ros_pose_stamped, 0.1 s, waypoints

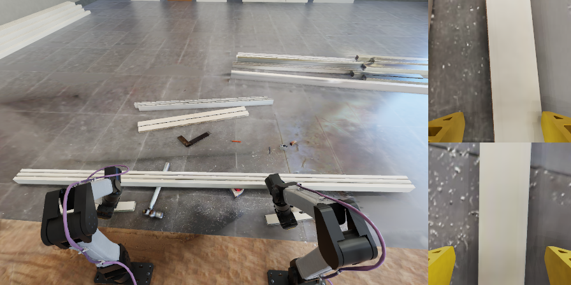R 240 -316 17, 9 -36 -93, -98 -21 -2, 68. L 237 478 14, 0 53 -85, 100 4 2, 56. Camera -123 -26 845, 69 4 -73, 5 -100 0
right_pose: {position: {x: 0.2396, y: -0.3157, z: 0.0167}, orientation: {x: 0.762, y: -0.619, z: 0.151, w: 0.113}}
right_gripper: {position: 0.0680}
left_pose: {position: {x: 0.2371, y: 0.4784, z: 0.0144}, orientation: {x: -0.664, y: -0.696, z: -0.197, w: 0.190}}
left_gripper: {position: 0.0558}

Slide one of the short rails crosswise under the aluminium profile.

right_pose: {position: {x: 0.2417, y: -0.3009, z: 0.0025}, orientation: {x: 0.750, y: -0.633, z: 0.152, w: 0.119}}
right_gripper: {position: 0.0684}
left_pose: {position: {x: 0.2346, y: 0.4825, z: 0.0176}, orientation: {x: -0.664, y: -0.690, z: -0.195, w: 0.211}}
left_gripper: {position: 0.0562}
